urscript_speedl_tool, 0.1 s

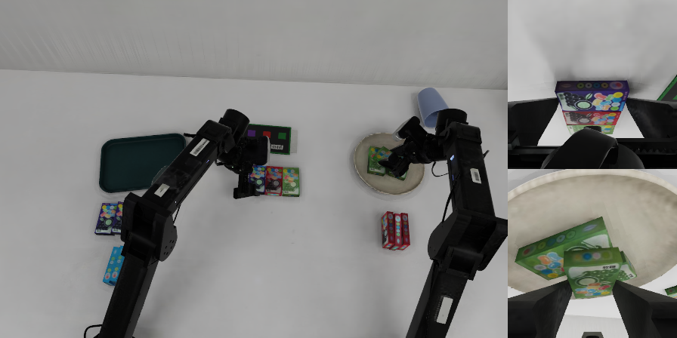R 376 849 498, -47 81 34, -69 -10 -72, 46. L 20 868 442, 50 86 -2, 5 0 100, 87. Camera 883, 1 88 48, 100 -1 0

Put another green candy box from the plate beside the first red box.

speedl(in_tool([-0.039, 0.016, -0.064, 0.00, 0.00, 0.00]), a=5) # right
rq_move(150) # right
speedl(in_tool([-0.009, 0.001, -0.014, 0.00, 0.00, 0.00]), a=5) # left
rq_move(0) # left
